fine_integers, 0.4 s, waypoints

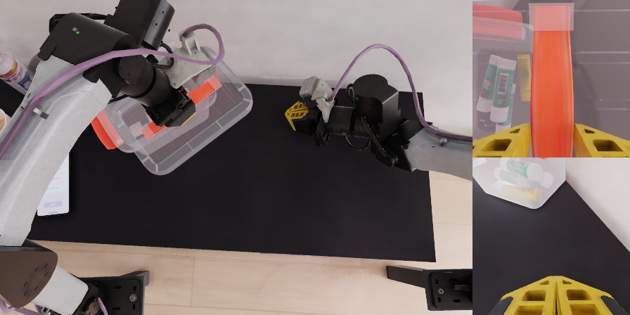R 368 -22 75, 29 85 -45, 91 -40 -15, 0. L 345 198 202, 10 -27 -96, -80 -60 9, 30. Camera 109 102 771, 23 -1 -97, -2 -100 0
36827,-2248,7504,-19057,-11245,-10461,0,34533,19815,20232,26207,-12912,3143,2997

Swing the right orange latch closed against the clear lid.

41511,8488,6262,-14890,-12516,-11995,0,38415,27651,19757,25253,-13763,3507,0
